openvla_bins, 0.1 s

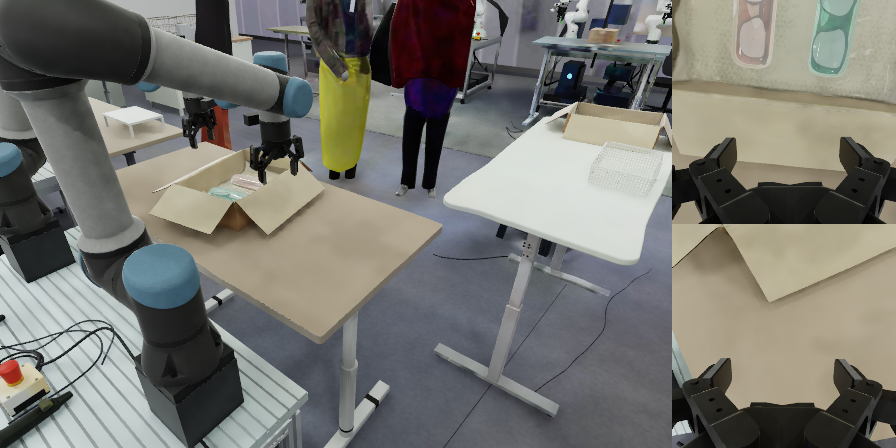R -150 -124 1088, 0 86 51, 79 -31 53, 85. L -448 -276 1398, 0 85 52, -36 49 -80, 85. Camera 664, 0 -86 -52

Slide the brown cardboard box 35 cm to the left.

128 128 128 128 128 128 254 133 134 129 128 131 129 255
